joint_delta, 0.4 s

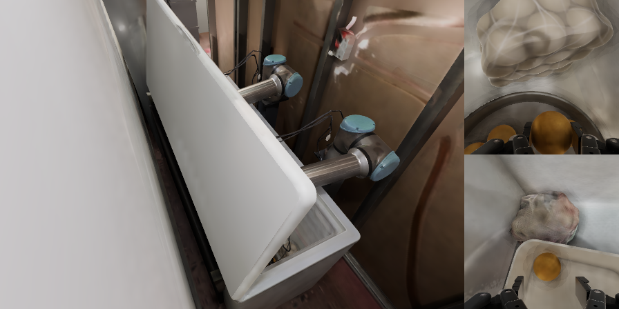R joints 90 5 98 -175 -112 -6, 358 -268 109, -30 -37 -88, -19 93 -32, 64. L joints 81 5 103 -185 -77 6, 381 405 106, -16 27 -95, 34 92 20, 47. Camera 769 695 1471, -31 -59 -75, -89 46 0

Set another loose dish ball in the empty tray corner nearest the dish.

R500501500500500499499 L488501495504475451460
